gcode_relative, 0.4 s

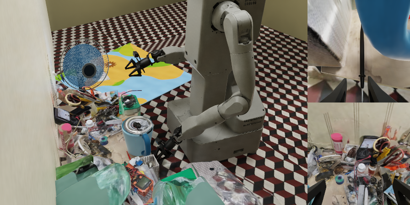R 441 -257 436, 93 -3 -36, -3 -100 2, 89. L 408 162 35, 79 15 -60, 8 -99 -13, 27. Camera 961 1543 1471, -30 -77 -56, -93 36 0

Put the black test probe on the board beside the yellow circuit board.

T1 G91 G1 X0.0 Y0.0 Z0.0 A0.0 B0.0 C0.0 S89.2
T2 G91 G1 X10.8 Y-1.0 Z-11.4 A0.6 B-1.4 C-0.3 S27.7
